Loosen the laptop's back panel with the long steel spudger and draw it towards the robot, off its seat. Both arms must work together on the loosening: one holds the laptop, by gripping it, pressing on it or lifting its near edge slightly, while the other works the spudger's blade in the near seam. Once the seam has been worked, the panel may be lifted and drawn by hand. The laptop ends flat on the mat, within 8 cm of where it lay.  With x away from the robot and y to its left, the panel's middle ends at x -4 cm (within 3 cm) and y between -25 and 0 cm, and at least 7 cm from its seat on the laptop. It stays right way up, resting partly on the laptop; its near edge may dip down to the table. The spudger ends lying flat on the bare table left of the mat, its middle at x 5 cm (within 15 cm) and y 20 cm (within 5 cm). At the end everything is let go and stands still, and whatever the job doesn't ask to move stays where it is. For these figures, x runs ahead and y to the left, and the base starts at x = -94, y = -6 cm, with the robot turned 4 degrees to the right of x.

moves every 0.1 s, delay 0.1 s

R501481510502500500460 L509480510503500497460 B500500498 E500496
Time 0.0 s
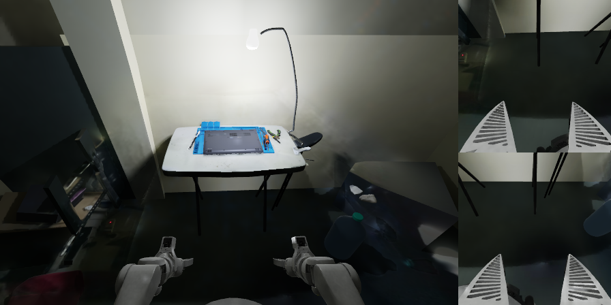C536 R567717346500586550600499501119e554612231 L442722347497586551600504499119e438612231 E500536

R501461521505501500460 L517460521505499494460
R502453525506501500460 L522452524506499493460
R503454524505501501460 L523451525507499493460
R504454525505501501460 L522451525507498493470
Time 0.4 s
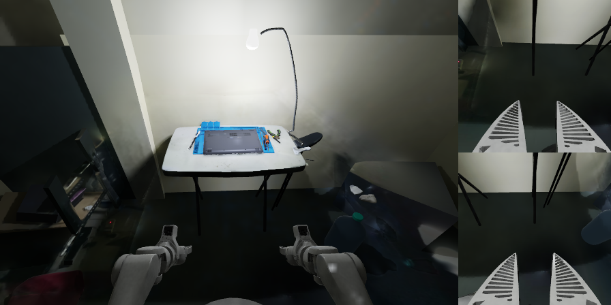C536 R568701354501583556600499500041e554612231 L449704357504581558600495500042e440612231 E500536

R502452527506500500468 L522452524506498493493
R502453527506500500483 L521452526506499493500
R502454528506501501500 L520452528507499493500
R503454530506501501500 L520454530507499493500
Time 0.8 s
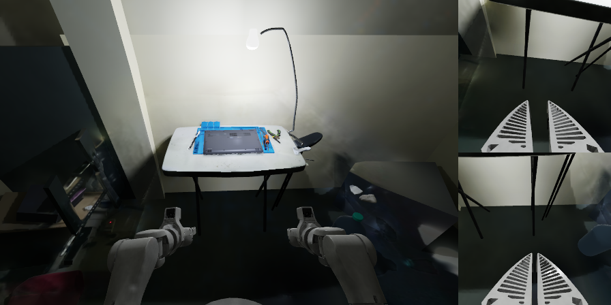C536 R569682365501578563600499499007e554612236 L458685367510575565599486501033e445613234 E500536

R502455531506501501500 L520456530506499493500
R502457533506500501500 L519457532506499493500
R502458534506500501500 L518457534506499493500
R504459536506501500500 L517459536506499493500e503500524
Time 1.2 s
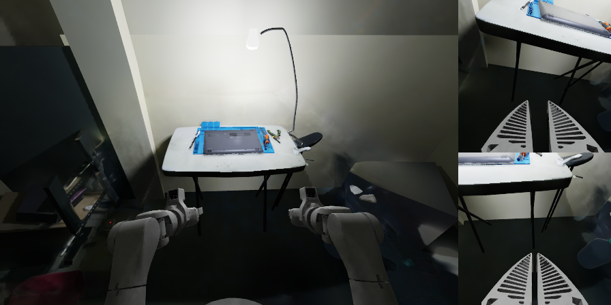C536 R570666377501573569600501499007e554612245 L466669379516568571597477501033e449613241 E500536

R504460538506501500500 L516461537507499493500e501499525
R506463540506501500500 L511465538506499495500
R507465540505501501500 L512465540506499494500
R506465541505501501500 L514465541507499494500
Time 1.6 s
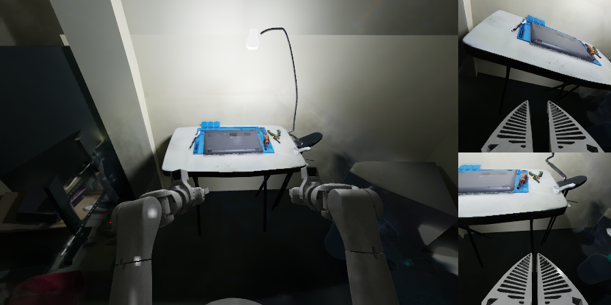C536 R572652392501567574600501497007e554611257 L472655394521561577595468500033e451613251 E500536

R505465542506500500500 L514465542507499494500
R505465541506500500500 L515465541506499493500e496494529
R506463542507501501500 L515464542506499493500e493493529
R503476527505500501500 L503479526504499498500
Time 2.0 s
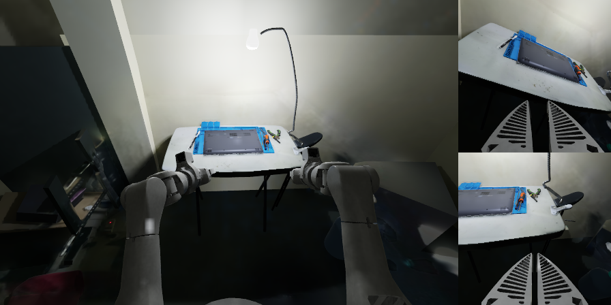C536 R574639407502562579600502497007e555608268 L478642410525552582591459498033e452611261 E500536

R500489511 L501491510
R501497503 L500498502
R500498502
R500498502
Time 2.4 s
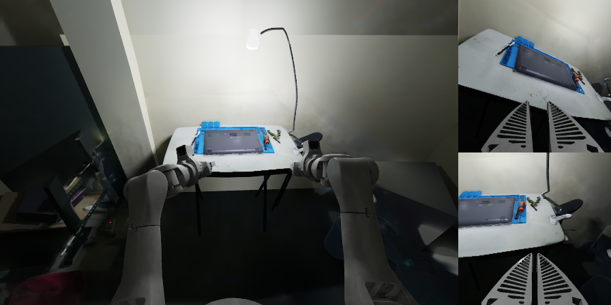C536 R574637410501560580600502497007e556607272 L478640413525551583591459498033e451610264 E500536

R500497502
R500497502
R500498501
R500498501
R500498501
R500498501
R500498501
R500498501
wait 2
B505501500
B510502500
B514504499
B518505500
B520505500
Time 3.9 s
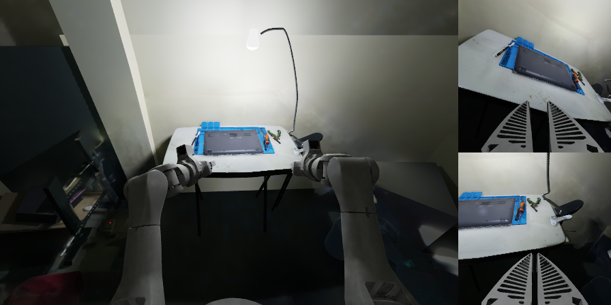C536 R574637411501560580600502497007e556607273 L478640414525551583591459498033e451610265 E500536

B520506500
B521506500
B521506500
B521506500
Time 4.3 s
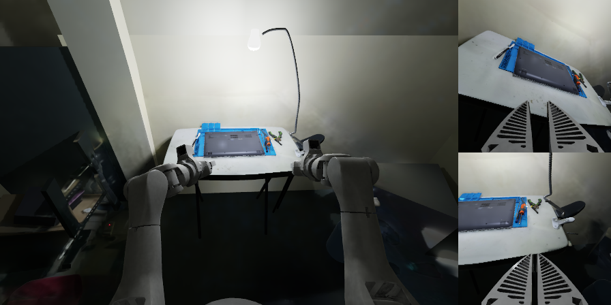C535 R570630412500560580600502498007e553600273 L475633414524551583591459499033e448603265 E500536

B521506500
B521506500
B521506500
B521505500
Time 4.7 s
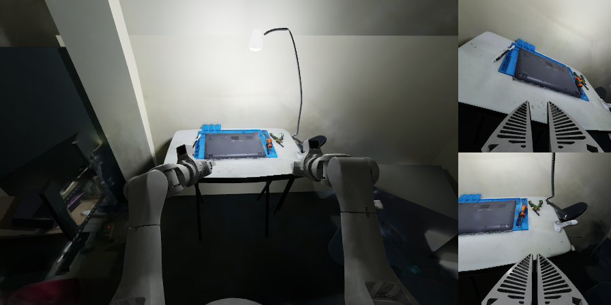C536 R573633409501560580600502497007e556603271 L478636412524551583591459498033e451606263 E500536

B521505500
B521505500
B521506500
B521506500
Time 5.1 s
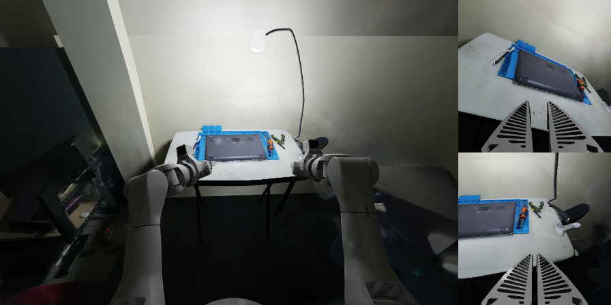C536 R573635407502560580600502496007e553605269 L477638411526551582591459497033e448608263 E500536

B521506500
B521506500
B521506500
B520506500
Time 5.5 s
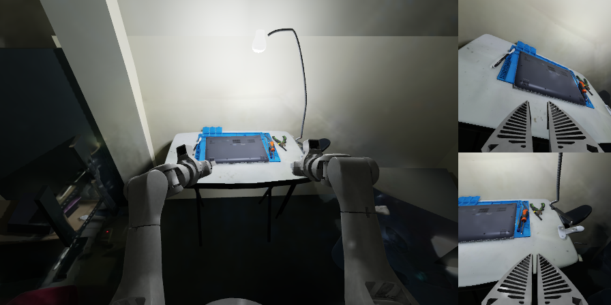C536 R573634409500560580600502498007e556604271 L478637412524551583591459498033e451607263 E500536

B520506500
B520506500
B521506500
B521506500
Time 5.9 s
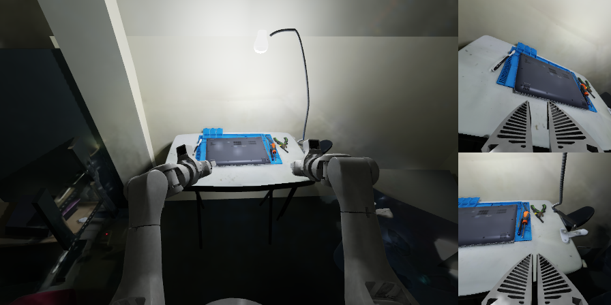C536 R574636403501560580600502497007e556607265 L478639406525551583591459498033e451610257 E500536

B521506500
B521506500
B521506500
B521506500
